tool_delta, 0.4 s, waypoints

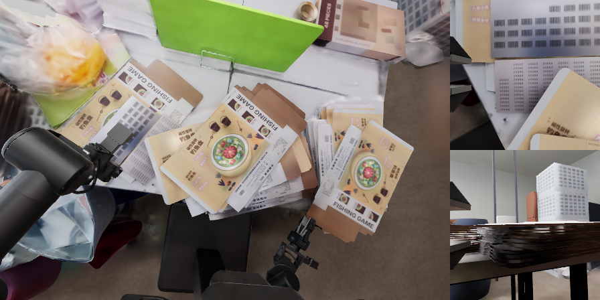R 524 891 -191, 55 -2 84, -1 100 4, 35. L -243 742 30, 0 100 0, 80 0 -59, 24. Camera 939, 16 98 13, 99 -17 0

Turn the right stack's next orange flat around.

R496497506500499500465 L500500500500500500501
